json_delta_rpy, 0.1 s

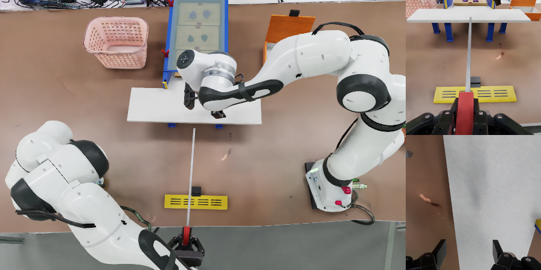R 243 -82 200, -2 -38 -92, 100 -6 0, 66. L -229 64 183, 81 -7 -58, -7 -100 2, 21. Camera -304 -4 1267, 38 1 -93, -2 -100 -1

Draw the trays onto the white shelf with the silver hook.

{"left": {"position": {"x": -0.2, "y": -0.2, "z": 0.4}, "rotation": {"roll": 0.2, "pitch": -0.2, "yaw": 0.1}, "grip": 0.00}}
